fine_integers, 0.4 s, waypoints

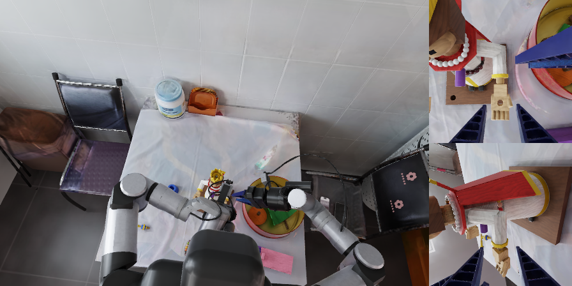R 395 -77 170, 21 80 -56, -14 -55 -83, 39. L 347 -26 189, 52 -13 -84, -25 -97 0, 36. Camera 28 0 1264, 49 3 -87, 11 -99 2
39545,-7694,17002,-21553,2752,-1435,3879,34715,-2623,18860,29323,-3688,8542,3570

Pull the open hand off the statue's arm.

40548,-4141,14538,-21559,2671,-1387,3850,37079,-3123,14998,29385,-3501,8486,3554
